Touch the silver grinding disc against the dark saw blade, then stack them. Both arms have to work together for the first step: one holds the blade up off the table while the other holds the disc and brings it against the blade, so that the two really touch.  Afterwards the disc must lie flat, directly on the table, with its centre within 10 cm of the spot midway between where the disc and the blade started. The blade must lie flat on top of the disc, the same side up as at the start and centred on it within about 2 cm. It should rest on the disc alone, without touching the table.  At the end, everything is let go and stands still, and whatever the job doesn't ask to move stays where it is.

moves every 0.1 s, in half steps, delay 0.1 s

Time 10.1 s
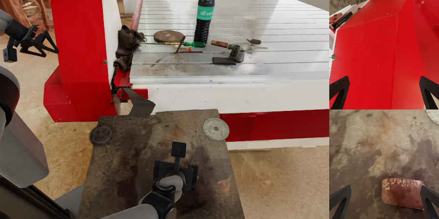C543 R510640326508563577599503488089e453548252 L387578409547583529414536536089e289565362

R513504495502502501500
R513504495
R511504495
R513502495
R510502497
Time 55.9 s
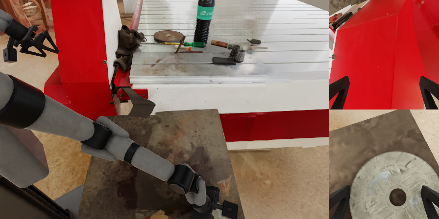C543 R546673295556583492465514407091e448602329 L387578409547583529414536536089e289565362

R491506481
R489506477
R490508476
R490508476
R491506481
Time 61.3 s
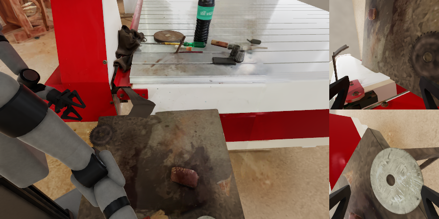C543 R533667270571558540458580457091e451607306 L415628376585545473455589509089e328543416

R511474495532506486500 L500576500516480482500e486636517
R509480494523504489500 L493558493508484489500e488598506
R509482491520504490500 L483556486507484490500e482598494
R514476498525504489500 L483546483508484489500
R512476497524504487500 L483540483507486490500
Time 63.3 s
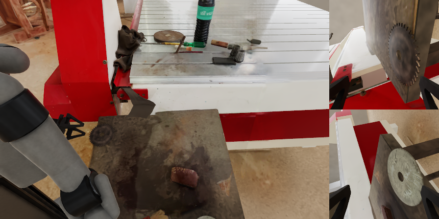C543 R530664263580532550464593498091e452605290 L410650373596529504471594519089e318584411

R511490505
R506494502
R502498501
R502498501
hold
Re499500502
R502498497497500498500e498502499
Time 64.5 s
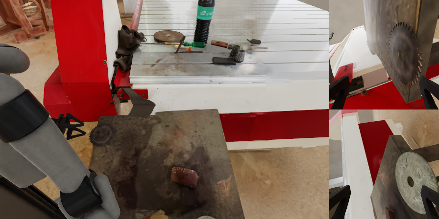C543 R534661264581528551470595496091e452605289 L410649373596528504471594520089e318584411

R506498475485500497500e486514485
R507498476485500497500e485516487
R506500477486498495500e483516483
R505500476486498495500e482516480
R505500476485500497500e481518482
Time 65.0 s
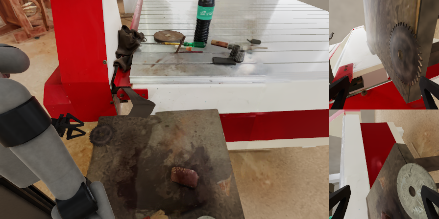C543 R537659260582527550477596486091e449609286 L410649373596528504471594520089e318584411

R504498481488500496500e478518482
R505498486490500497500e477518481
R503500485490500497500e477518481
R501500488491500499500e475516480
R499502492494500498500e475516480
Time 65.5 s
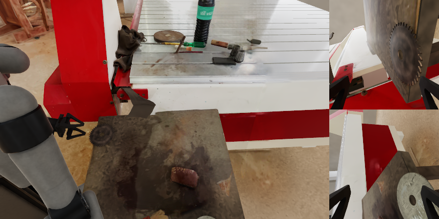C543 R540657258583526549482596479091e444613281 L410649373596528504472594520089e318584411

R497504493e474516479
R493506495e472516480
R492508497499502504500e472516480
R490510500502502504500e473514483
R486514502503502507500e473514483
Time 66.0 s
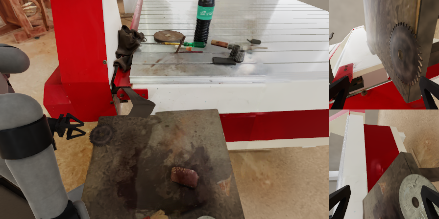C543 R541656259584525549483597480091e438616277 L410649373596528504472594520089e318584411

R485516504504502508500e473512483
R484518506506502509500e474510481
R482520504507502510500e474510484
R480522503506502512500e474508484
R479520505506502512500e476508485
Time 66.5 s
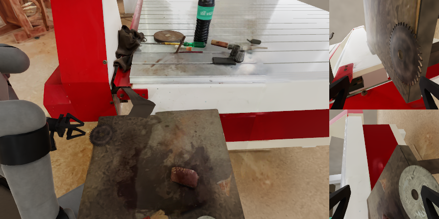C543 R538659262583525549477597488091e432619273 L410649373596528504472594520089e318584411

R478520506506500512500e478506486
R478522504506500512500e481506489
R480520503506500512500e483504490
R483518503506500509500e484504491
R486514502503500507500e486504492
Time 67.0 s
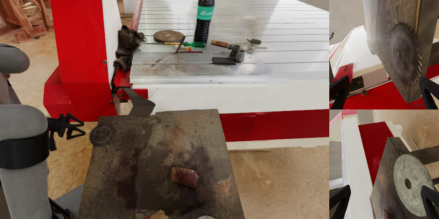C543 R534663264582528551469595497091e428620270 L410649373596528504472594520089e318584411

R487512501501500506500e488504496
R490508500501500506500e492502497
R494506501e494502498
R496504499
R497502498
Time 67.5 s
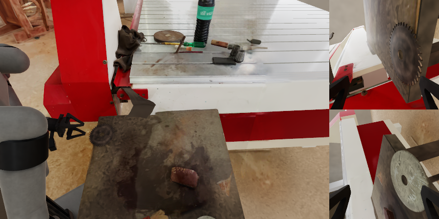C543 R532665264581529551466594500091e426621269 L410649373596528504472594520089e318584411

R497502498
R497502498
hold
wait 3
R500522503 L500522503
R501542506 L501544508
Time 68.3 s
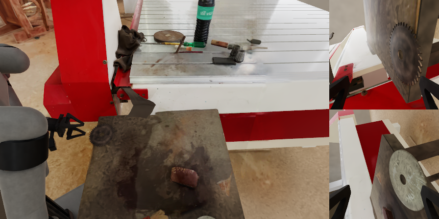C543 R532665264581530551466594498091e426621269 L410650374596528505472594520089e318585411

R499554504500500500495 L498556503
R499550502500502500495 L489562495494500505500
R503526500 L489542492497500505500
R506520502498500499493 L493530493497498505482
R508524503500500497493 L498526496498500503482
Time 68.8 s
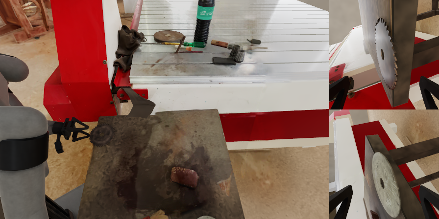C543 R531676266580531551465594498084e428619267 L411659377596526506473594522084e313592405

R503522502 L498524499498500503491
R505512503500500500487 L504514498496500502486
R510504507500500500487 L514506500497500500486
R510500507501500498494 L510506500499500502493
R508500506501502498488 L510506503500500503485
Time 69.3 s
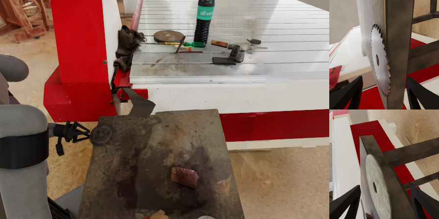C543 R532680267580531551465594498064e432618267 L412661375596527505473594520055e313595403

R507500507500502500488 L510506503500502503485
R509498511500500500495 L514504500500502500493
R507498510 L509506501
R509496509501500498489 L504506501
R507498507500500500488 L500506500
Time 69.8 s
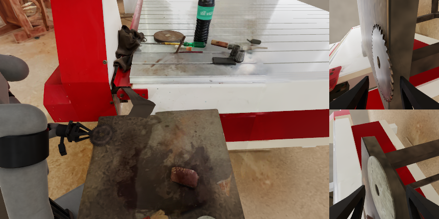C543 R534679268581531550466594498049e433617268 L415662375596527505473594520039e313596402

R507500510500500500494 L499506502
R508500513 L500506500
R505500511500498500461 L500506500500500503461
R503500507500498500461 L500504500500500503461
R502500504500500500477 L500502500499500502477
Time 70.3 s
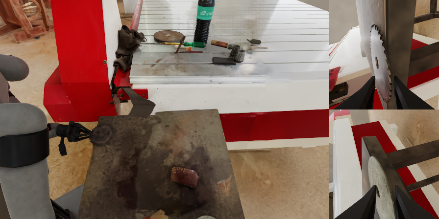C543 R535679269581530550466594498017e433617268 L415662376596528505472594520016e314596402

R501504506499498502491 L500502500499500502494
R494512505498498503493 L500502500499500502494
R493512507498498503494 L500502500499500502494
R493512507500498503494 L499502502
R492514504
R494512505
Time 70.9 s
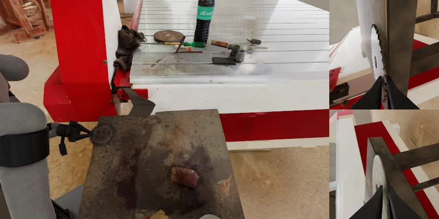C543 R537677269582528550468595498007e434617268 L415662376596527505472594520007e314596402

R492512504
R492512504
R492512504
R491512506
R491512506
R492512504
R492512504
R492512504
R492512504
R492512504
R491512506
R492498504 L501492496
R492486501 L501482491
R491468499503500500494 L506472485
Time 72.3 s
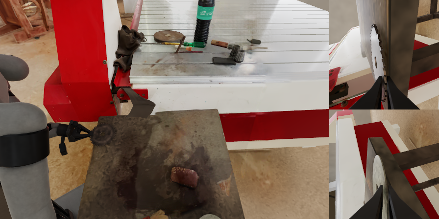C543 R537676269581529550467594498007e433617269 L415661376596528505471594519007e314596402

R494454498503500495495 L507466476
R498446503506500492500 L516462467
R503436507507500490500 L520462465
R511430525508498489500 L531466468
R520426537508496486500 L540468472502502494497e516520494
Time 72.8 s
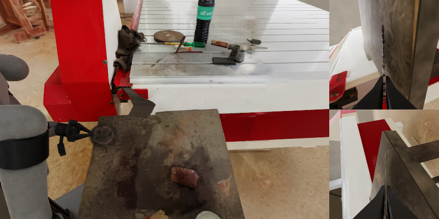C543 R536666271581527552469595499003e428621272 L419655371595530505470593521003e314595402

R523434554508494486498 L550468482501502491498e526524499
R524440559507496487498e511510547 L560468496504502488498
R521450547505498489498e510508544 L552470503505500489498
R522454552505496489498 L546474494504502491498
R520456558505496489498 L551478495504502491498e530522502
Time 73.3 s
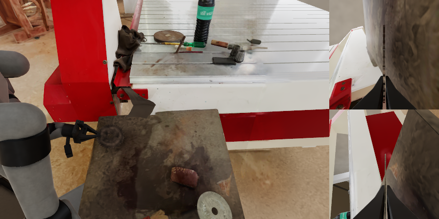C543 R539656283581520556475597502003e428624280 L429651367595529505470594519003e318601400

R521456557505496489498 L551476497503502490498e535520506
R518458560506496492498 L553472498503502490498
R517458559504498491498 L552476496501502491498
R517456559505498489498 L549476493501502491498
R510458561504494491498 L547476497501500491498e534520500
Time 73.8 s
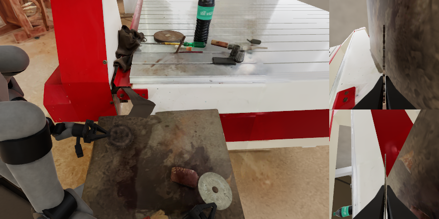C543 R542650299579515560479598503003e428625287 L441649366596527504472594519003e325607399

R503462561502490494498 L549476501503498490498e539520501
R501460567503488492498 L550474499503498490498
R498460568503490492498 L547474497501494488498
R494462567503490492498 L544476497502492487498
R494464567503488492498 L543474499503490485498
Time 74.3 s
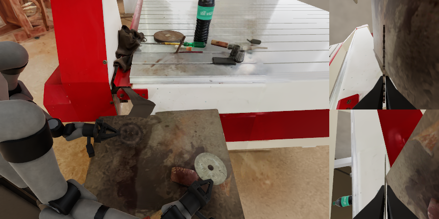C543 R541645316573513567481598501003e428626293 L452647366597524507475595519003e332612397

R498470540502492494498e498502499 L528478498504494488498
R495468541502492494498e495502497 L530478499504494488498e525518486
R488468551502492494498 L536480501504490488498
R483472562502490494498 L544472500503488485498
R476476561502490494498 L548466498502488484498
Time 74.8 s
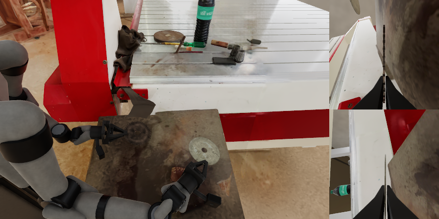C543 R538640332566512574484599499003e427627295 L460646366597519515478596518003e338618391

R469480557501490496498e480508498 L546472498503488485498
R470482545500492497498e479508488 L540474499502490487498
R464486543498490499498 L523478502503494490498
R464484536500492497498 L508482503503498492498
R465484539502492497498 L500488503505498493498
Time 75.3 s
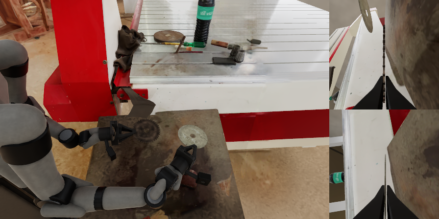C543 R529639347559513580485599495003e422629296 L469642365597513521483597515003e345623385

R479488522502494497498 L499490502503498495498
R487488511500496497498e497500466 L499490502503500495498
R488486513e497500463 L500486503505500493498
R482486519502494497498 L500490503503500495498
R487488511 L500494500
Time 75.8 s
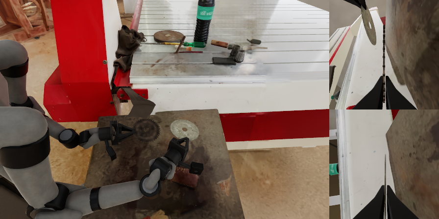C543 R522639354554515583485599492003e420629291 L469642365597512522484597517003e345623384

R491486509502498497498
R492482511e504496466
R497486505e509492457
R496488502502498497498
R500484500
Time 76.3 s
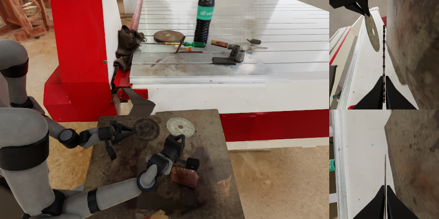C543 R519639358552516584485598491003e419629286 L469642365597511522485597517003e345623384

R498482506505498496498
R497482508505498496498e511492468
R500484503e514488461
R503484495
R507482493
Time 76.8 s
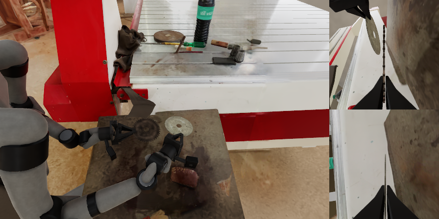C543 R518639359551516585485598491003e420628282 L469642365597511522485597517003e345623384

R505482496
R504482498
R505486496
R504492498
R503496500
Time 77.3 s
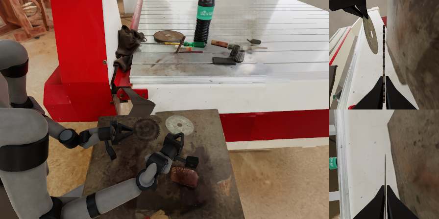C543 R518637359551514585486599493003e420628282 L469642365597511522485597517003e345623384

hold
hold
hold
R495520504
R489540509
R483558513
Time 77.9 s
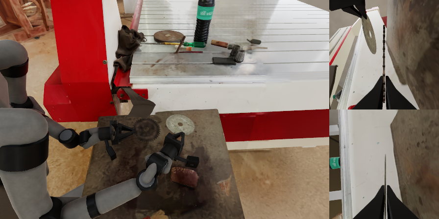C543 R519637359552511585488599494003e420628281 L469642365597511522485597517003e345623384

R482568512e497496483
R480552503e497496476
R476540493
R475528480
R469522478
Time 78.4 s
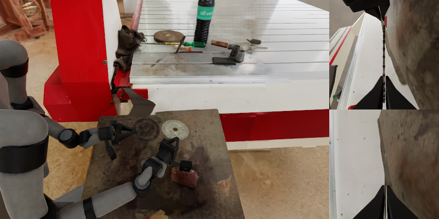C543 R514648360552512585486599494003e418628278 L469642365597511522485597517003e345623384

R467510477
R471508479e479494470
R479506488e490492473
R490500493
R494492501
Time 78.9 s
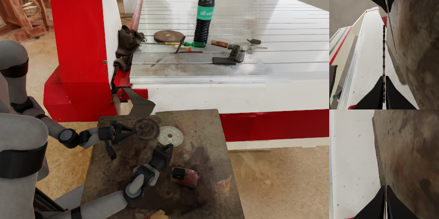C543 R508651355552514584486599492003e412627272 L469642365597511522485597517003e345623384

R497486500
R498490499
R498490496
R499490494e503494485
R500488497e506492485
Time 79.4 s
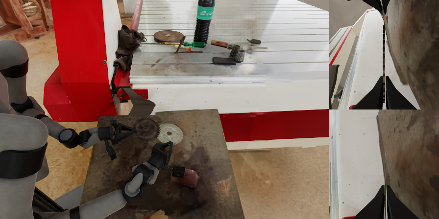C543 R507647355552512585487599494003e412627272 L469641365597510522486597517003e345623384

R498488499 L500504500
R499490502 L500506500
R497492505 L498506499
R498492503 L498504499
R498494503 L500504500
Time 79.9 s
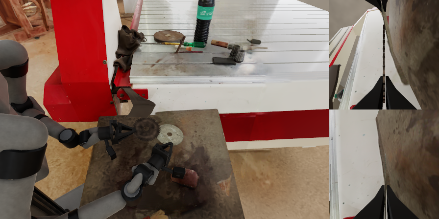C543 R508647354552514584486599492003e413626269 L469640365597510522486598517003e345623384

R498494503
R498492503
R498492503
R498494503
R498496503
R498498503
R498498503
R498498503
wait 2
R504506505492502504498
R507514507487504508498
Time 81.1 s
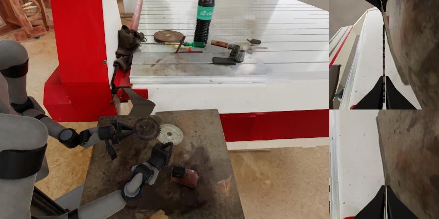C543 R507647354552515584485599491003e413626269 L469640365597510522486598517003e346623384

R510512507490506507498
R513512502493506507498
R513516499490508507498e521490488
R514516500490508507498e524488483
R512520497488504506498
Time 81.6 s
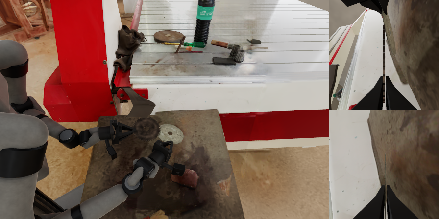C543 R508648357553524582479597486003e415626270 L469641366597511523485597517003e346623384

R512518494491506506498
R511520495490506507498
R511524495487504508498e526486484
R509520494491504506498e523486482
R509518487492504501498
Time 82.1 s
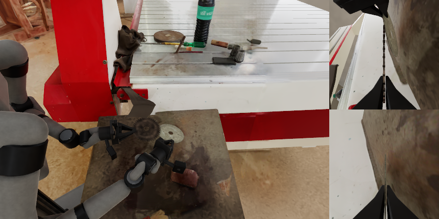C543 R509649358552530580475595480003e419624268 L469641366597511522485597517003e345623384

R508518486494506501498
R507516487496504502498
R507516487496504502498
R507516487494504501498
R505516489496504502498
R505510493
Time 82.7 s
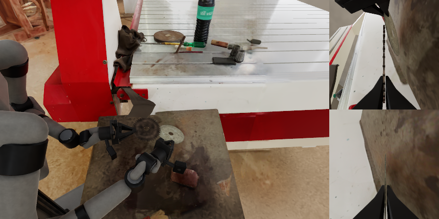C543 R509649358552531579475595479003e420623267 L469641366597511522485597517003e345623384

R503508495
R503506495
R502504497
R501502498
hold
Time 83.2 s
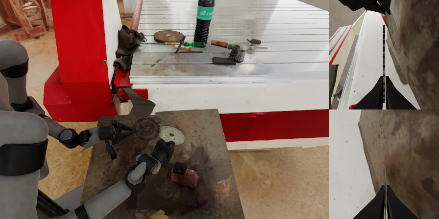C543 R510650357553532579474594479003e420623267 L469641366597510522486597517003e345623384

hold
hold
R500500500500500500529
R500500500500500500529
R500500500500500500540
R500500500500500500534e516486482
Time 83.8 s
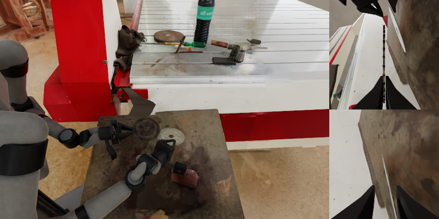C543 R510651357553532579474594479034e421622267 L469641366597510522486597517003e345623384

R499502502497500500540e519482477
R497500505497498500536
R501498506489498509521
R499504504477496518507
R494500488476494513500
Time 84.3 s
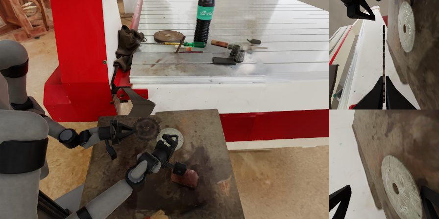C543 R509653357551539577468591474089e426618263 L469641366597510522486597517003e345623384

R495496472480496503500
R490508476488502503500
R481514482494500505500
R484512481
R484512481497500505500
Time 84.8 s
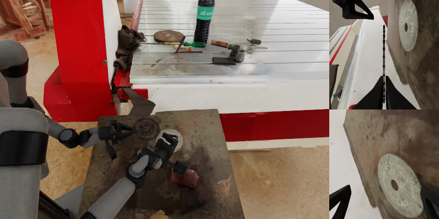C543 R509651354549547573467588465089e435607255 L469641366597510522486597517003e345623384

R482510487497498505500
R484508488497498505500
R487508488497500505500
R485508487497500505500
R487508488497500505500
